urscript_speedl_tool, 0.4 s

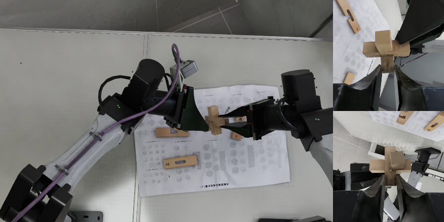R 142 858 123, -69 71 12, 14 29 -95, 19. L 86 869 115, 93 37 -7, 32 -88 -35, 19. Camera 1028, 0 99 17, 100 0 0

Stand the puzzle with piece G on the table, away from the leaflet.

speedl(in_tool([0.001, -0.004, 0.002, -0.19, 0.00, 0.09]), a=5) # right
rq_move(255) # right
speedl(in_tool([0.000, -0.004, -0.001, 0.21, 0.01, 0.61]), a=5) # left
rq_move(255) # left
